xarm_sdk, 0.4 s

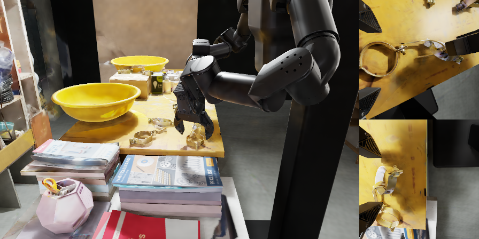R 233 -52 50, 3 52 -85, -2 85 52, 77. L 256 105 33, -14 -44 -89, -93 36 -3, 92. Camera 291 1002 459, 3 -93 -37, -100 -3 1
right.set_servo_cartesian([232.7, -52.5, 49.7, 148.6, 2.1, -180.0])
right.set_gripper_position(633)
left.set_servo_cartesian([255.7, 104.9, 32.9, -177.8, -27.6, -112.2])
left.set_gripper_position(759)

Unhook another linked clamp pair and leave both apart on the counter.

right.set_servo_cartesian([232.6, -46.3, 38.7, 147.7, 0.9, -178.9])
right.set_gripper_position(638)
left.set_servo_cartesian([253.8, 96.8, 22.1, -178.8, -28.8, -112.5])
left.set_gripper_position(762)
